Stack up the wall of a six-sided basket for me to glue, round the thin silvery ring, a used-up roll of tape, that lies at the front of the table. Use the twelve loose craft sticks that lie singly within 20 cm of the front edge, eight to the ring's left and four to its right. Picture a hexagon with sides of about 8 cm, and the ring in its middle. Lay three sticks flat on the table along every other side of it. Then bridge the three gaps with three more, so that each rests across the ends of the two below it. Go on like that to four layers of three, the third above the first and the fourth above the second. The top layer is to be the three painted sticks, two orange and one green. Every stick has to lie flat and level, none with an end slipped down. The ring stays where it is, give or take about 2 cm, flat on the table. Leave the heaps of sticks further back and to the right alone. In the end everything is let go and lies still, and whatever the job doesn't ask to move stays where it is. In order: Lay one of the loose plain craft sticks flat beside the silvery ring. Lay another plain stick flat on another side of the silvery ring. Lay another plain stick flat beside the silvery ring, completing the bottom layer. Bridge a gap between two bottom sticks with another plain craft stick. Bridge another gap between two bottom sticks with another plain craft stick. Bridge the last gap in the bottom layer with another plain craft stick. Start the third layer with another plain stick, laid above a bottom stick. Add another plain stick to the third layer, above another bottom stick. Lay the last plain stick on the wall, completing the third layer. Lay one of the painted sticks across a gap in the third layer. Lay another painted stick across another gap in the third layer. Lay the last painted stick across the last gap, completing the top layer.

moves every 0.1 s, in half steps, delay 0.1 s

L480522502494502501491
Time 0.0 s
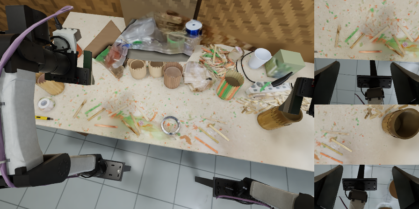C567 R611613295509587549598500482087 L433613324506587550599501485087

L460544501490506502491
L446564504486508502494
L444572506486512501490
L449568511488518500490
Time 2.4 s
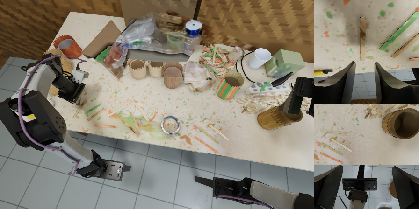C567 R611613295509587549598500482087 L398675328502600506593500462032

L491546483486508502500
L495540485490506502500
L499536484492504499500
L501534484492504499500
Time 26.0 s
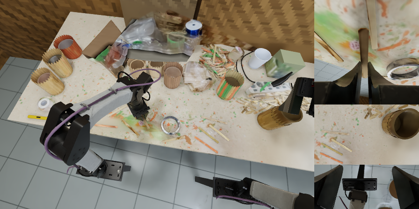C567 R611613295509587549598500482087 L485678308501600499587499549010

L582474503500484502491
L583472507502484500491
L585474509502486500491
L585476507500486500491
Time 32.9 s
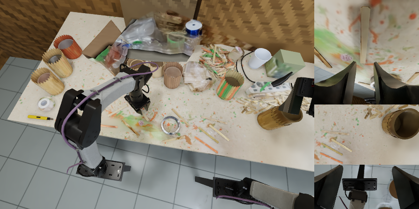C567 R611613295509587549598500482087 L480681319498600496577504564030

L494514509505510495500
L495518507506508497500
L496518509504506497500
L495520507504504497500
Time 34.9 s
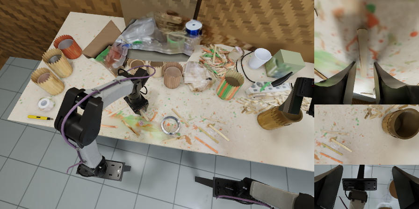C567 R611613295509587549598500482087 L479687320500600500579500561030

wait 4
R477520498496492501491 L500502498498500500470
R454540494490482502491 L500502498498500500470
R435556491488476502495 L497502496498500500486
R433554492492474499491 L497486494498500502491
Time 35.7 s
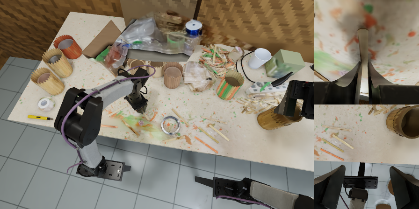C567 R605620294503590543599501490079 L480687321501600500579499561010

R436550495495474497492 L497470494498500502491
R443546498497476496495 L497456494498500502491
R447548499495476497491 L501438492498512502491
R449552499495476495492 L509420494500524502491
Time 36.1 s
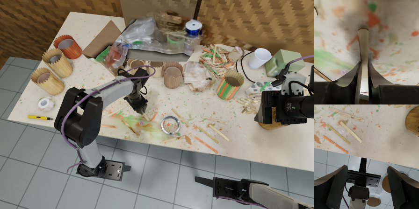C567 R593629292496593536600503506067 L479687319500600498580501560010

R455550500495476495495 L516412497504532499491
R455554498495474493491 L523422490504538499491
R455556500495474493491 L528438477502542500491
R459552499495476493495 L530446476504540499491
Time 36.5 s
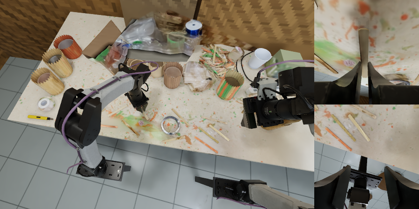C567 R584639291491596528598503520054 L481681319500600497588502548010

R462554501495474493491 L533452478504542499491
R462562503492470491491 L533456480506544497491
R468560502492472491495 L532460484506540497491
R466568502488470490491 L534464484506542497491
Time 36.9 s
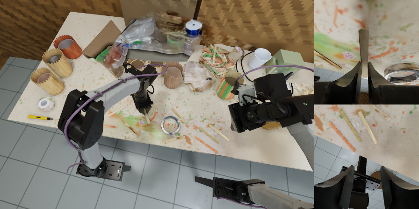C567 R576648290489597522594503534046 L486679315499600497595501530010

R466574504488468490491 L536464483504544497491
R472564503490472490495 L534466488504538497491
R474570501490470488492 L536468483504540497491
R474574503490468488492 L535468481504544497491
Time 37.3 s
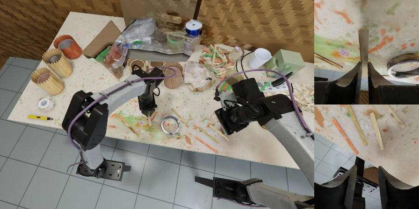C567 R571657289489598514588503547035 L490679313499600498599501512010

R480564502490472488495 L532468484504538497491
R482572499487468486500 L536470483504542497491
R482576499489466486500 L537474481504544497491
R487564496492470487500 L534474484504538497491
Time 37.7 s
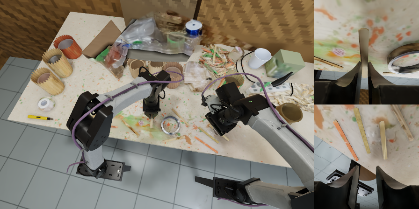C567 R566668290492599507580502560030 L494679310499600498600501493010

R491566496489470486500 L534480484504538497491
R496560499491470485500 L534484488504538497491
R495564497491470485500 L535486490506538497491
R501548494492478487500 L531480494505528495491
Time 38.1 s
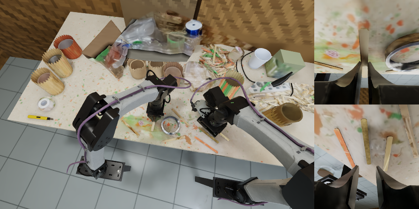C567 R562677290496600502571502570030 L497681306497600496597502476010

R507538495496486491500 L525486502507518493491
R509532496499492492500 L520494511509510492491
R511534492497494492500 L520500511509506492491
R510534490495494493500 L518506507507506495491
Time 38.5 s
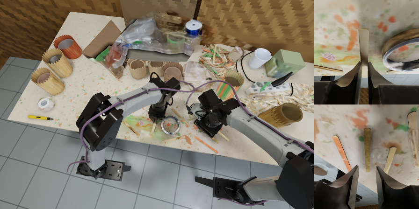C567 R562681290497600502568501573030 L499683306498600497595501470010

R510530490495494493500 L515506503505504495491
R510528490495496493500 L515506503505504495491
R510528490495496493500 L515504503505504495491
R510528488495496493500 L515504503505504495491
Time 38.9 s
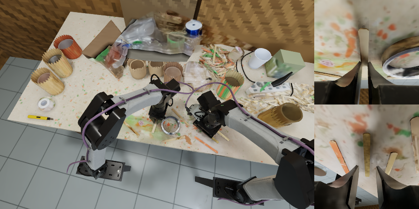C567 R562684291497600502568501573030 L499686306498600497595501470010

R510526488495496493500 L515500503505504495491
R512520488495496493500 L513494504505504495491
R510516488495496493500 L513492504505504495491
R512514486495496493500 L513490502505504495491
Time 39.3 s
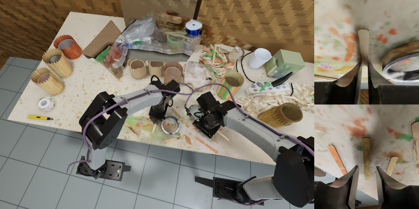C567 R562685291496600502568501573030 L499687306498600497595501470010

R512512486495496493500 L513490502505504495491
R513512483493496493500 L513490502505504495491
R510510486495496493500 L513490502505504495491
R508506490495498495500 L511490502506504497491
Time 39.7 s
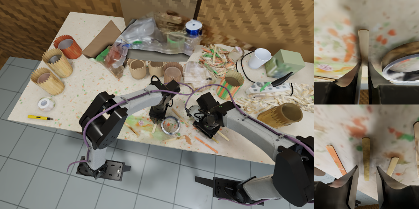C567 R563687290498600501567501574030 L499688306499600498595501469010

R505502493 L508490501
R503500495 L508490501
R503498495 L508490501
R503498495 L506490501
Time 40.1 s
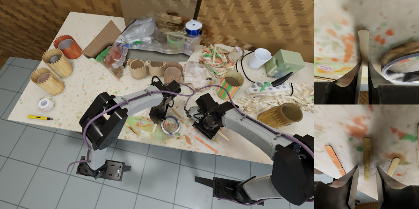C567 R563687290499600500567500575030 L500687306498600499595502468010

R501498496 L505490503
R501498496 L503490504
R501498496 L503490504
R501498496 L502490502
R501498496 L500492502
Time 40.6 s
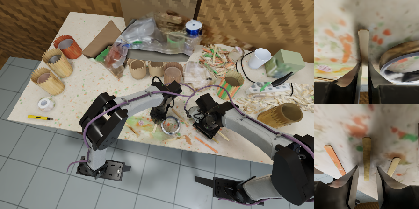C567 R563687289500600500567500575030 L500687306498600500594501467010

L500494502
hold
hold
hold
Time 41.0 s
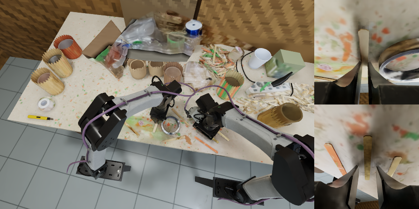C567 R563687289500600499567501575030 L500686307499600500594501467010

hold
R500506502
R502512502
R500512502
R500510502
R501508504
R501508504
R501508504
R501508504
R499506504
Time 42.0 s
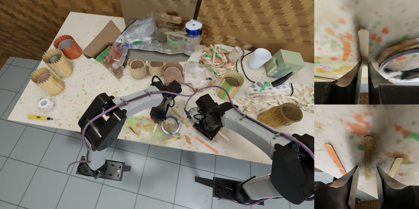C567 R564688288500600498567501575030 L500686307499600500595501467010

R499506504
R499506504
R499506504
R498506502
R498506502
R498506502
R498506502
R498506502
R498506502
R498506502
R498506502
R498506502
R498506502 L500502498
R498506502 L500506498
R498506502502500502470 L498506498498498500514
R498506502502500502470 L498506498498498500510
R496506499501500504486 L500506498498500500508
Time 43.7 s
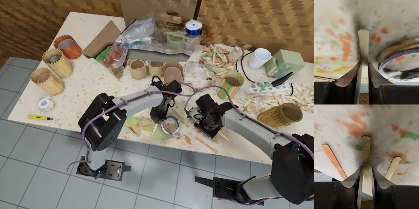C567 R564688289502600500566499575009 L501686307500600500595500467021

R495506497499500504492 L500506498
R495506497499500504492 L498506498
R495506497499498504492 L498506498
R493482495 L498468498
R493458495 L498432498
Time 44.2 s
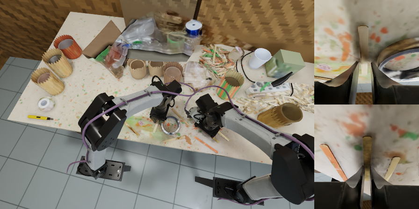C567 R564688289502600500566499575009 L501686306500600500595500467020

R484434501501516504492 L483424505500510500500
R476410502501534504492 L465432506500518500500
R461410509503548504492 L432452508498528502507
R454424504501558504492 L414468518498534502507
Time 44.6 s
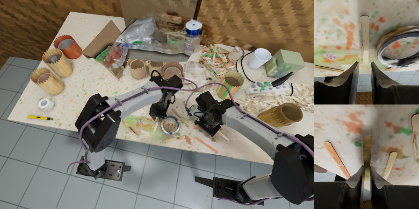C567 R562682292501600501574498568009 L498677308500600500593500464022

R450448493498562502492 L402482520500538502508
R447464489494564503492 L395492515498542502500
R446474492494566501492 L397496515498544502500
R442478496494566501492 L402498520500546500500
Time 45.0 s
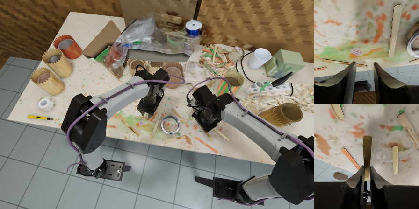C567 R555678293501600502589498546009 L484675312500600499587500452029

R441478499494566503492 L406498519500546500500
R441476501496566503492 L406498521502546500500
R442476502496568503492 L411498522504546497500
R441476501494568503492 L409500525504548497500
